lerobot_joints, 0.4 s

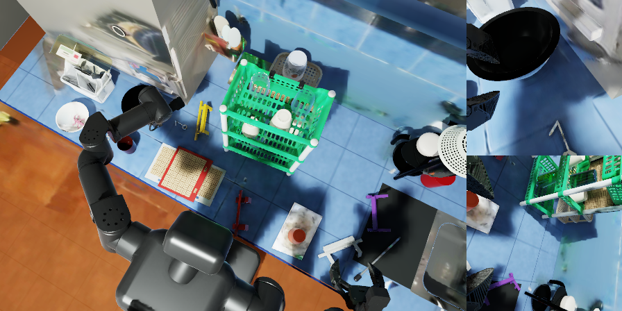R joints 23 -23 -71 -152 5 74 96, 264 -446 370, 76 29 -58, 36 -93 0, 95. L joints -67 56 -79 -80 69 82 22, 447 522 78, 12 48 -87, -42 -76 -49, 43. Camera 124 -81 1435, 24 12 -96, 46 -89 0
{"right_j1.pos": 23.0, "right_j2.pos": -23.1, "right_j3.pos": -71.2, "right_j4.pos": -151.9, "right_j5.pos": 5.3, "right_j6.pos": 74.4, "right_j7.pos": 95.8, "right_grip.pos": 100, "left_j1.pos": -67.2, "left_j2.pos": 56.0, "left_j3.pos": -79.0, "left_j4.pos": -79.7, "left_j5.pos": 68.5, "left_j6.pos": 81.7, "left_j7.pos": 21.5, "left_grip.pos": 45}

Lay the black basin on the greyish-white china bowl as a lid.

{"right_j1.pos": 23.0, "right_j2.pos": -23.1, "right_j3.pos": -71.2, "right_j4.pos": -151.9, "right_j5.pos": 5.3, "right_j6.pos": 74.4, "right_j7.pos": 95.8, "right_grip.pos": 100, "left_j1.pos": -66.4, "left_j2.pos": 54.1, "left_j3.pos": -83.5, "left_j4.pos": -74.3, "left_j5.pos": 62.6, "left_j6.pos": 75.7, "left_j7.pos": 15.0, "left_grip.pos": 46}
